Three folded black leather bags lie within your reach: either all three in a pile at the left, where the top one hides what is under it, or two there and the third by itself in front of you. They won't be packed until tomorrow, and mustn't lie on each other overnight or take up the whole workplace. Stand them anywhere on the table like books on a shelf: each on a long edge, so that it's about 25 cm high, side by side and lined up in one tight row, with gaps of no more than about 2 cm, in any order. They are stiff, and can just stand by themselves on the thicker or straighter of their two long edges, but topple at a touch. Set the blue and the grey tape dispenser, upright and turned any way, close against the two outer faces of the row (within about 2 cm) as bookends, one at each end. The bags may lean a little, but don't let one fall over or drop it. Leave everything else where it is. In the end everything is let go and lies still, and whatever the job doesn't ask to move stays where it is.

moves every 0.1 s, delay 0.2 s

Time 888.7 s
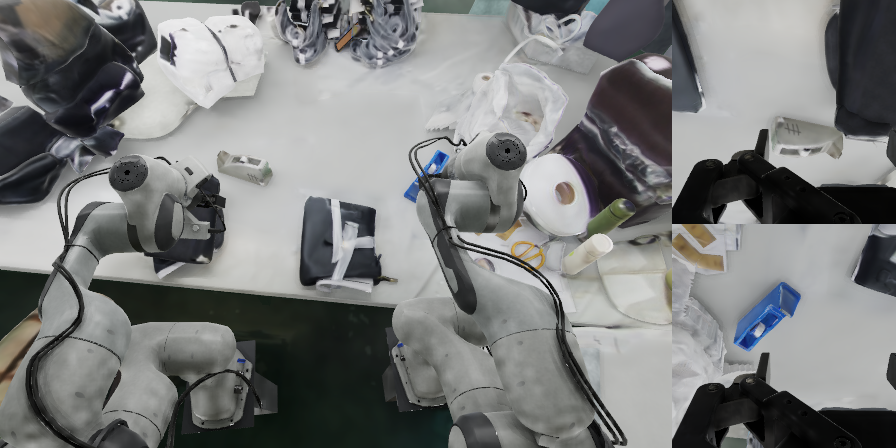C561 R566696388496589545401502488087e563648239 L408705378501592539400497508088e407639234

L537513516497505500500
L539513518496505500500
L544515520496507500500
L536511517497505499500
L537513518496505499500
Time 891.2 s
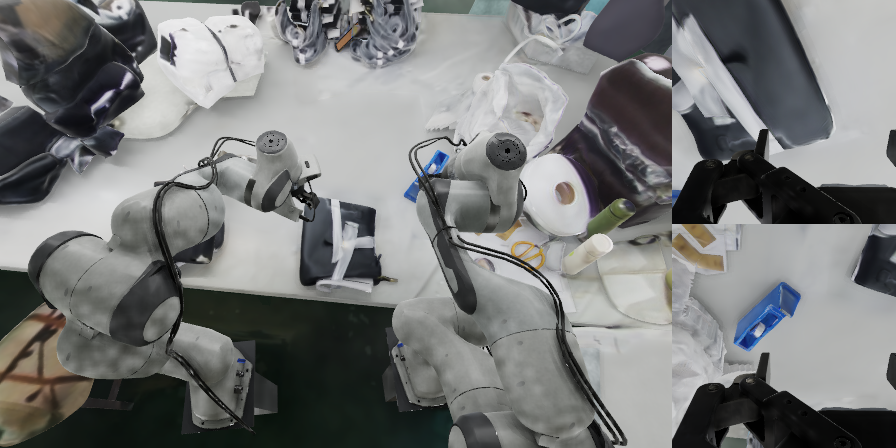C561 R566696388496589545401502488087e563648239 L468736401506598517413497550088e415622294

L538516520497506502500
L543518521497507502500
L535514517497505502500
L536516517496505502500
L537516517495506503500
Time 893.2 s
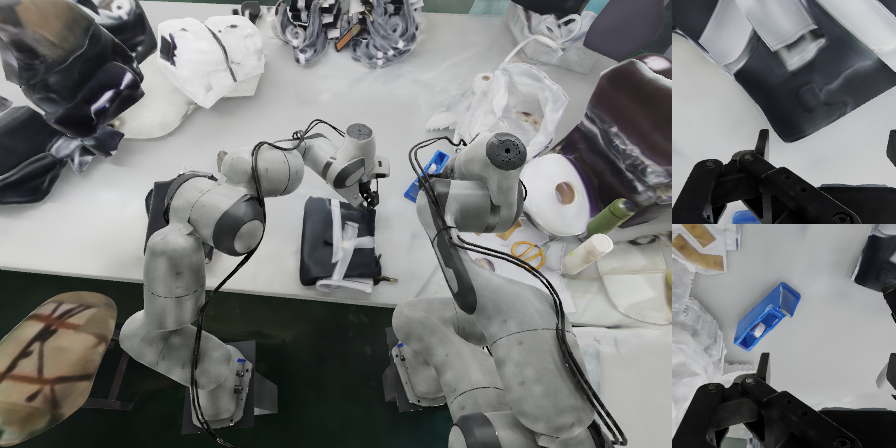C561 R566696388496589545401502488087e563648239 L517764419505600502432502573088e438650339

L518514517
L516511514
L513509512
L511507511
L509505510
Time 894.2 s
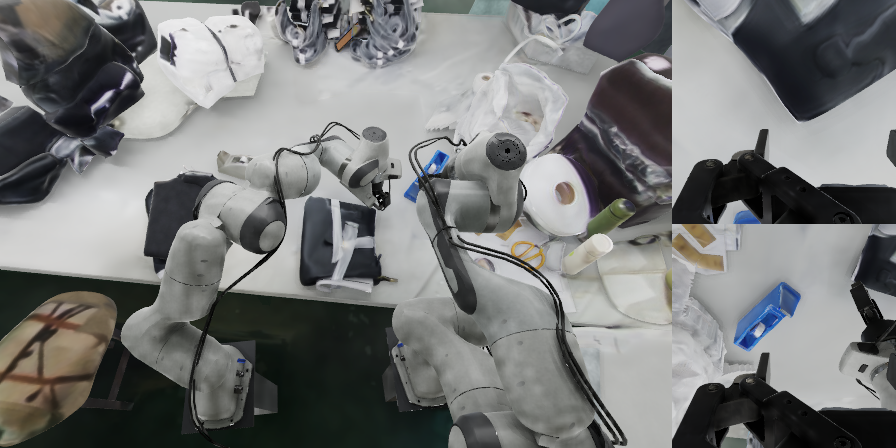C561 R566696388496589545401502488087e563648239 L526773425505600501433503574088e445663345

L502499505501499503500
L501498504501499503500
L500497504501499503500
L500498504501499503500
L500498503
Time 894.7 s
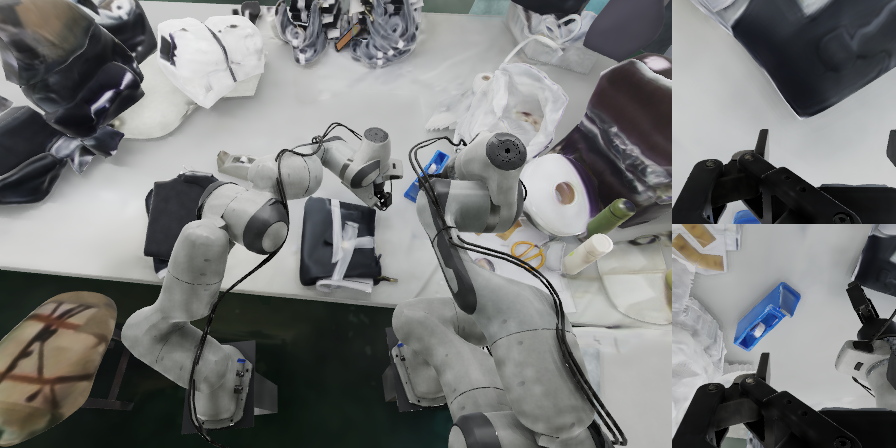C561 R566696388496589545401502488087e563648239 L527774426505600502432502574088e446664346

hold
hold
hold
hold
hold
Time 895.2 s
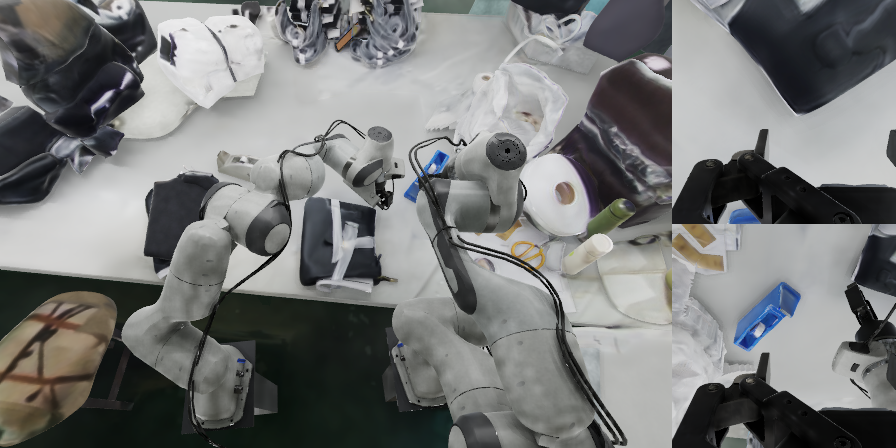C561 R566696388496589545401502488087e563648239 L527773427503600502432500573088e447665345

hold
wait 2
L500514499
L501529500
L501531500
L502537501500500499500
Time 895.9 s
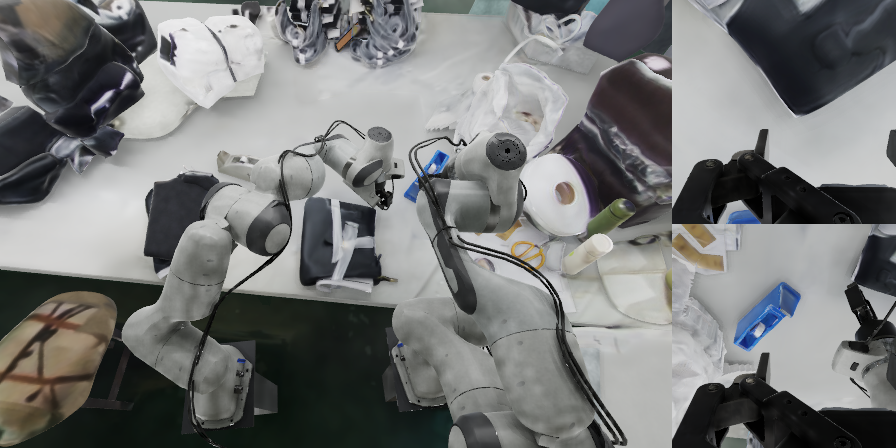C561 R566696388496589545401502488087e563648239 L526775426502600502432500573088e447667346

L504538503
L501530500
L497522497502500497500
L492512491502501497500
L484506485
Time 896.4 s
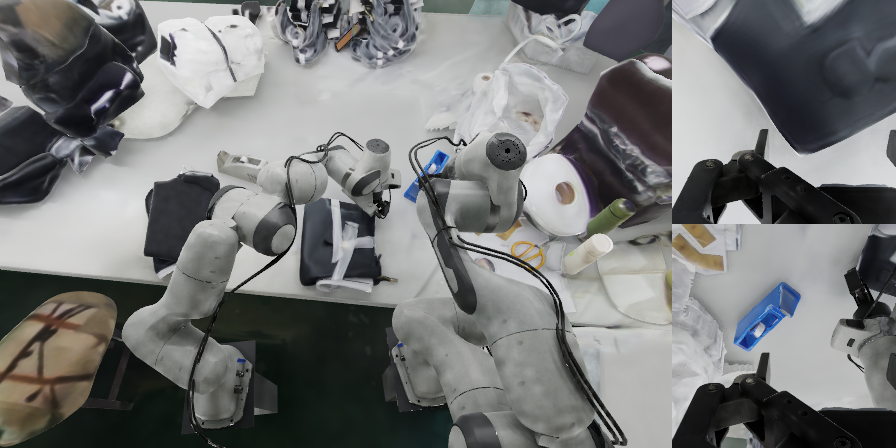C561 R566696388496589545401502488087e563648239 L526788425502600500432501573088e448671348

L479502476501503499500
L475499469501505500500
L470497462500508501500
L468496457500509501500
L466495453500511500500
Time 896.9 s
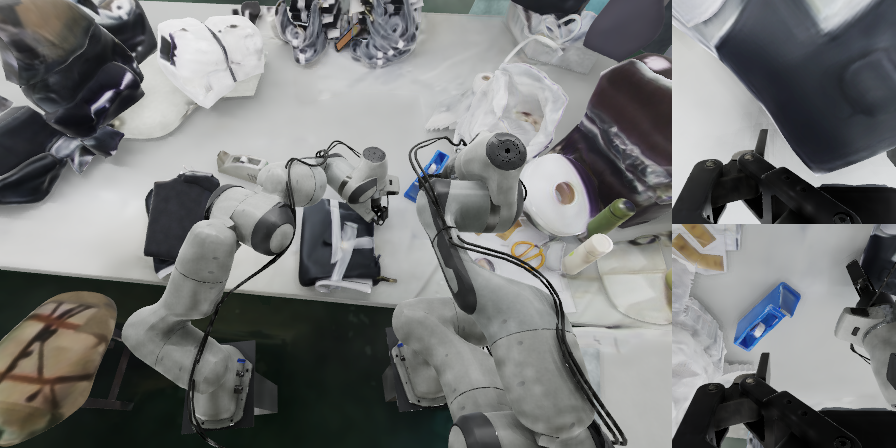C561 R566696388496589545401502488087e563648239 L524790420503600502434501575088e447668347

L465494451499512500500
L463494449499512500500
L463494449499512499500
L463493449499512499500
L462493449499512499500
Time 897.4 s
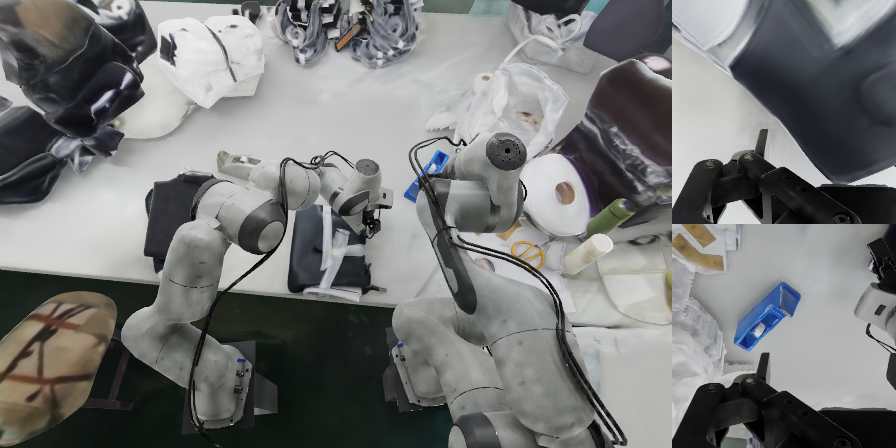C561 R566696388496589545401502488087e563648239 L517791409503600501442500582088e443659343

L461493449500512500500
L461493450500512500500
L460494451500512500500
L459494452500512499500
L458493453500512499500
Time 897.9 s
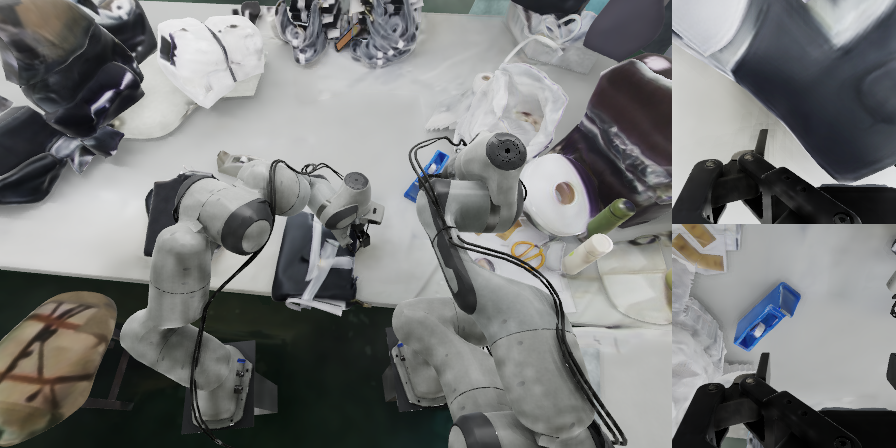C561 R566696388496589545401502488087e563648239 L509790396503600500453501588088e438650339

L456493454500512499500
L455493456500512500500
L454493457500512500500
L454493458501512500500
L454493459501512499500
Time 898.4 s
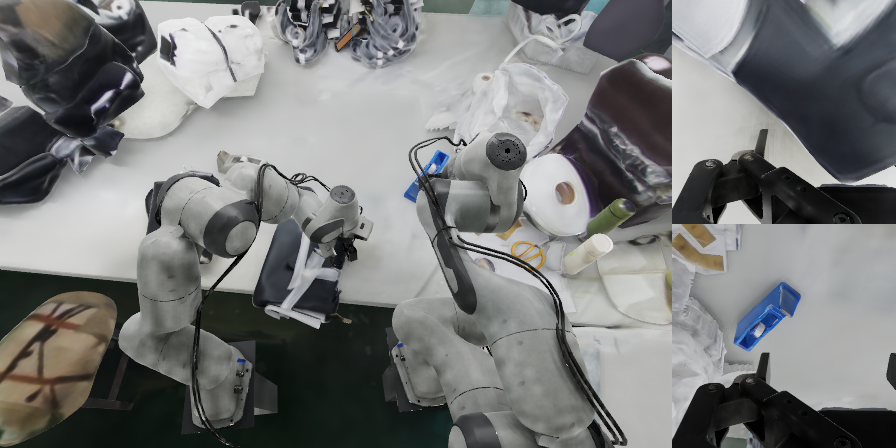C561 R566696388496589545401502488087e563648239 L499790384503600499465502594088e433643334

L453492460501512499500
L452492460501512499500
L451492462501512500500
L450493463501512500500
L450493463501509500500
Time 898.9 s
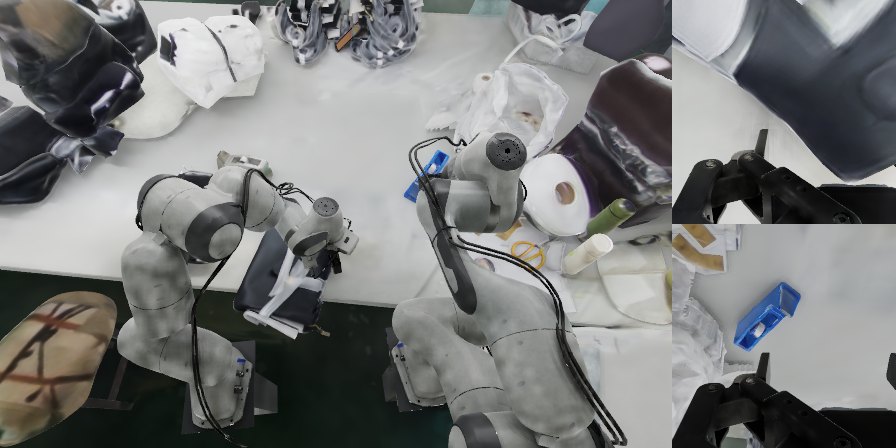C561 R566696388496589545401502488087e563648239 L488790373504600498477502597088e428638330

L451493464502507500500
L468481477502505500500
L486470489502503500500
L499463500
L499455501
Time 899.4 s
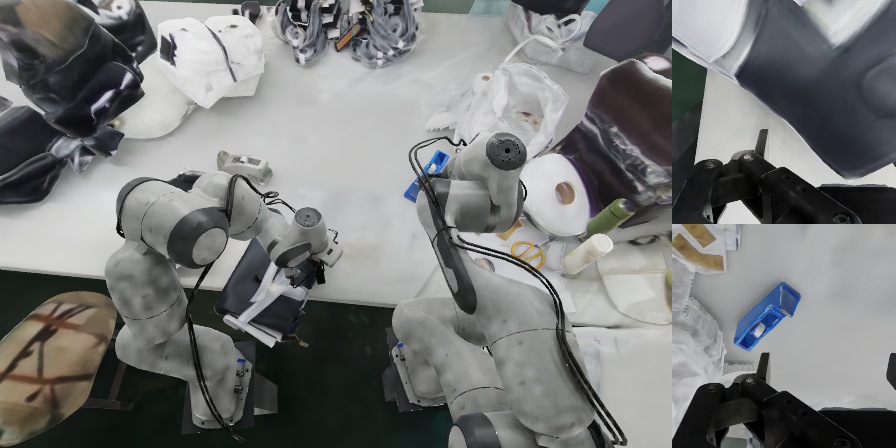C561 R566696388496589545401502488087e563648239 L479788366504600498484503599088e424633323

L496450500501500501500
L492446499
R485504500498500502500 L481453501501496502500
R471508499496499505500 L471462501501493502500
R457512499494499507500 L464470502501490502500
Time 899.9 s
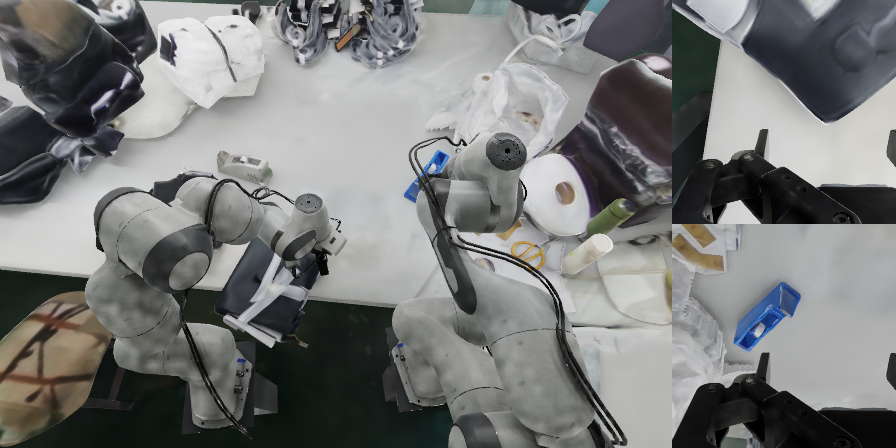C561 R566696388496589545401502488087e564647239 L482772369505600498482503598088e421627311

R461511499494500506500 L467481499501492502500
R459512498494500507500 L462486498501490502500
R456512498493501507500 L458488498501488501500
R452512497493501508500 L452488499501485501500
R460510498494501507500 L457490499501488501500
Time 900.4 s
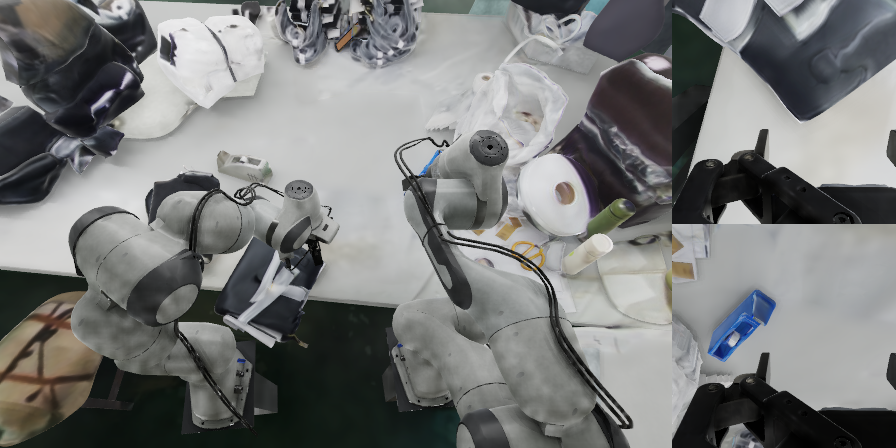C561 R553700388489591540401494486087e566645242 L475764372505600499470502595088e420623299

R460509498494500507500 L456489499501487502500
R457509499493500508500 L456488499501486501500
R452509500493501508500 L453487500500484501500
R460506502494501507500 L459490498501486501500
R458507503495501507500 L459489498501485501500
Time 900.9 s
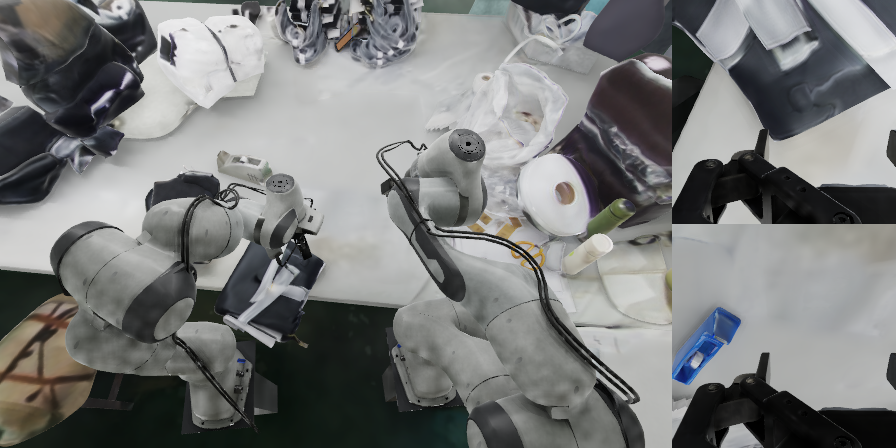C561 R538705386481593532402485486087e569641247 L463760375505600500455502589088e419622293

R456507504495501507500 L459489498501484501500
R451509504494501508500 L455488498500482501500
R459506504495501506500 L461490497500485501500
R458507504495501507500 L461490497500485501500
R456507504494501508500 L460490497500483501500
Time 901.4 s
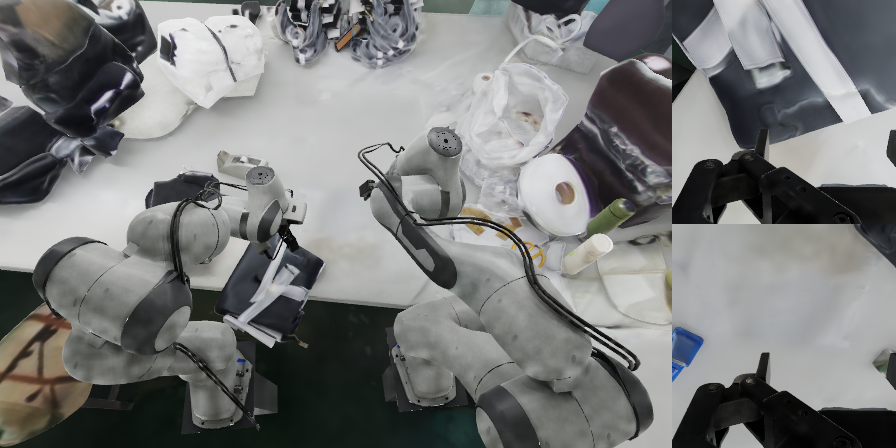C561 R523710385474593525404477486087e572636254 L451756378504600501440502580088e418622287

R450509504494501508500 L457489498501482501500
R459507504495501507500 L463491496501485500500
R457507504495501506500 L463491496501485500500
R455508504494501507500 L462491495500483500500
R450508504494501508500 L459490497500482500500
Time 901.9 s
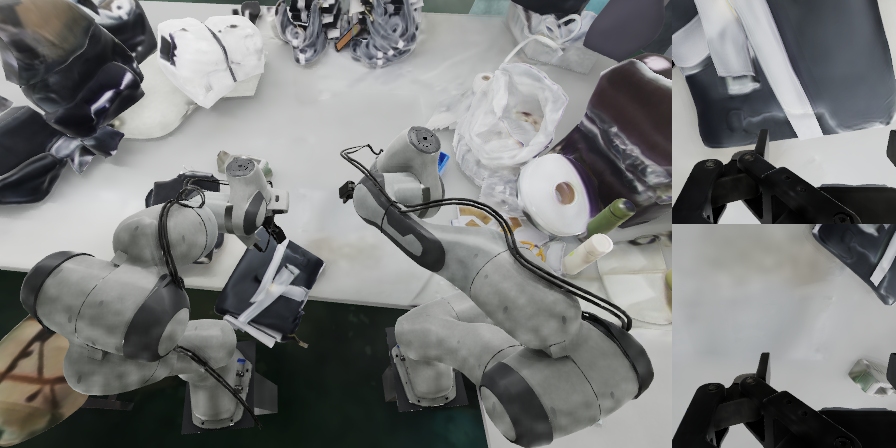C561 R509713385466592519406469486087e572631263 L440752381503600502427501569088e417622284

R458507504495502507500 L465492495500485501500
R457508504494502507500 L465491496500485501500
R455508504494502507500 L464490497500484501500
R450509504493501508500 L460488499500482501500
R458507504495501506500 L465490498500485501500
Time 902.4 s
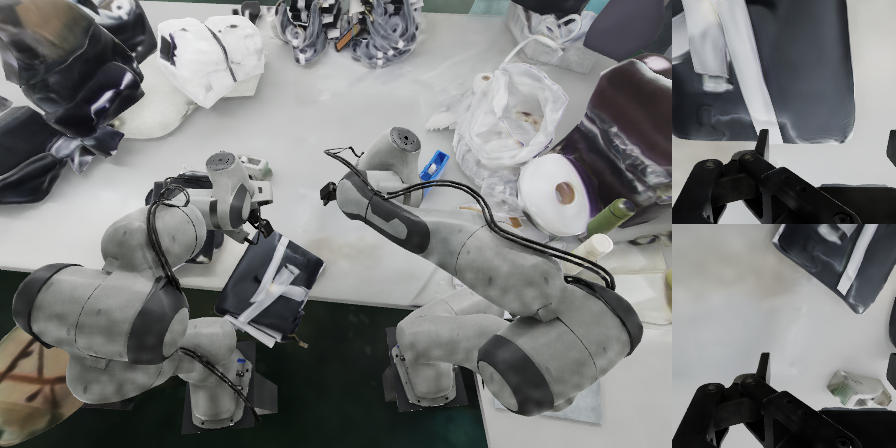C561 R494717384459590512409460488087e570626274 L429748383503600502416502554088e417622281

R457509505494501506500 L464490499500485501500
R454509505494501507500 L463490500500485501500
R449510504494501508500 L460489501500483502500
R458508504495500506500 L466491500500486502500
R460512501496500507500 L463491501499484501500
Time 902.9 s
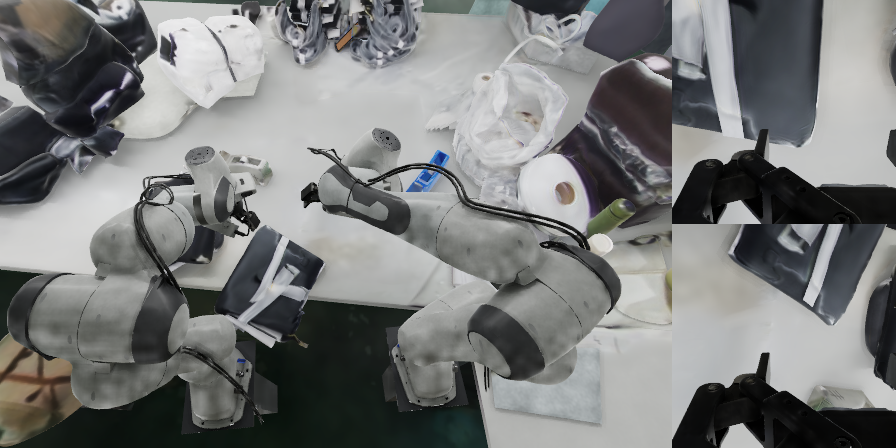C561 R479721383452587505413452492087e567623285 L417744386503600503407502537088e417622280

R460515498496500509500 L459491502499482501500
R462516496497500510500 L459491502499482501500
R469522488498500510500 L455493504499481501500
R475526483498500511500 L454494505499480501500
R483526481499501510500 L458497505499482501500
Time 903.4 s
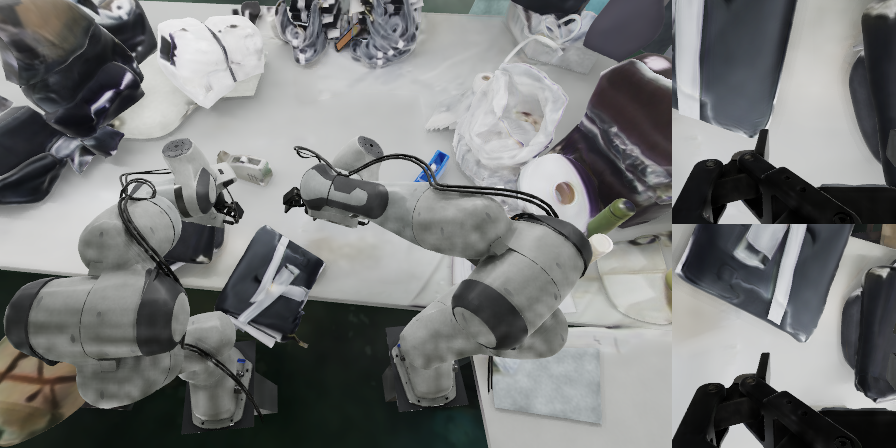C561 R465727380443582499418443496087e562621294 L404740389502600504402501517088e416622281

R494529477500502510500 L460499505498482500500
R501530473501502510500 L461501505498482500500
R506531468502503511500 L461501506498482500500
R508523475502502508500 L469502504498486500500
R509524474503502507500 L469502504498486500500
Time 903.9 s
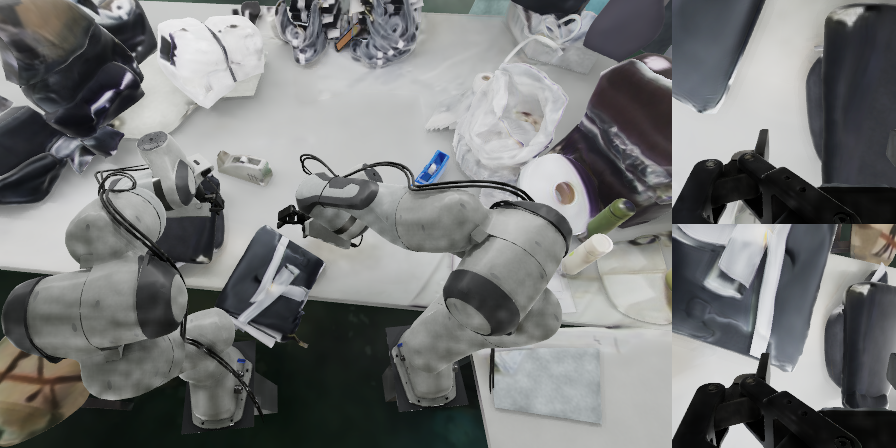C561 R460738371432573498427432499087e559621299 L389738392501600505400501495088e414621284

R508524474503503508500 L468502504498485500500
R508528470503503510500 L464501505499484500500
R508524475502502507500 L470501504499487500500
R507525473502501508500 L469502504499486500500
R504524471502502509500 L468501505498485500500
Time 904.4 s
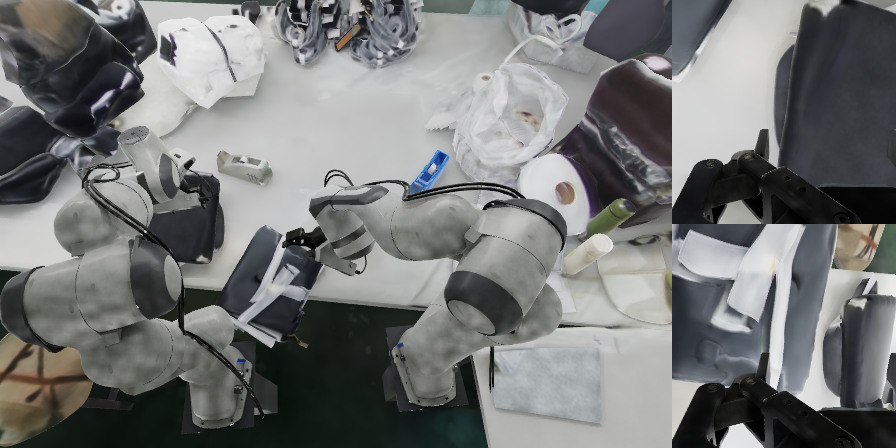C561 R462749360424565502435424501087e558621300 L378737395500600504403501477088e411621289

R504527467502502511500 L464501506498484500500
R504522473501501509500 L470501504498487499500
R504524472501501509500 L469502505499486499500
R503524472502502510500 L468502505499485499500
R504528469502503511500 L464501506499484500500
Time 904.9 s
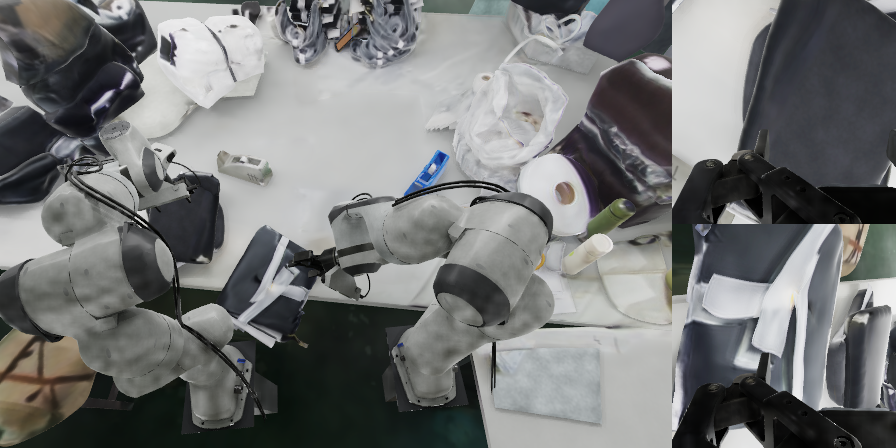C561 R464758350418557504443418502087e553622304 L367736398499600504408501461088e407622294

R505524474502502508500 L471501504498487500500
R506528476502502507500 L468501506498485500500
R504530477502502508500 L465501507499483500500
R503531478502503508500 L463500508499483500500
R504535484501502506500 L460500508499482499500
